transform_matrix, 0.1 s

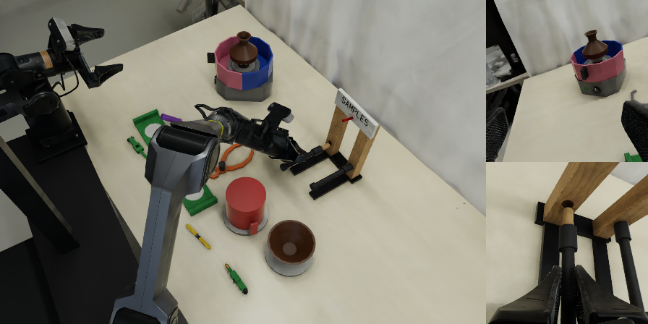R 476 -95 59, 72 -33 -61, 0 -88 47, 11. L 180 310 214, 97 6 -22, 0 -96 -28, 100. Camera 48 -518 870, 30 48 -82, 85 -52 1
right matrix: 0.695 -0.005 0.719 0.476 0.336 -0.882 -0.330 -0.095 0.636 0.471 -0.611 0.059; gripper: 0.011
left matrix: 0.224 0.000 0.975 0.180 -0.274 -0.960 0.063 0.310 0.935 -0.281 -0.215 0.214; gripper: 0.100

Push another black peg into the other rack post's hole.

right matrix: 0.691 0.005 0.723 0.480 0.345 -0.881 -0.323 -0.093 0.636 0.472 -0.610 0.063; gripper: 0.000
left matrix: 0.224 0.000 0.975 0.180 -0.273 -0.960 0.063 0.310 0.936 -0.280 -0.215 0.214
